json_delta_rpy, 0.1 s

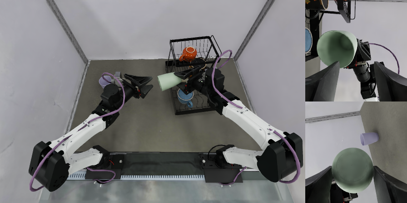R 348 -81 271, 77 56 -31, -24 -19 -95, 60. L 307 59 302, 77 -64 -4, 4 -1 100, 53. Camera -111 21 859, 49 3 -87, 0 -100 -3

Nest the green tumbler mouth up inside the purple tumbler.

{"right": {"rotation": {"roll": 0.2, "pitch": -0.1, "yaw": 0.0}, "grip": 0.54}, "left": {"grip": 0.64}}
